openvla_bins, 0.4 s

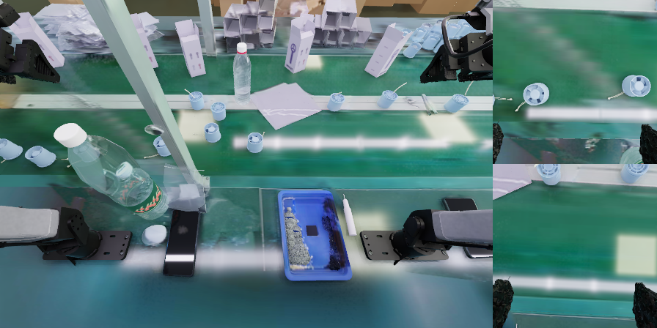R 422 -186 415, 0 3 100, 100 -3 0, 81. L -440 -178 399, 1 9 100, 100 -1 -1, 94. Camera 556, 0 -52 -85

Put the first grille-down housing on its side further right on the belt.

42 133 161 153 105 102 216 128 128 128 128 128 128 255
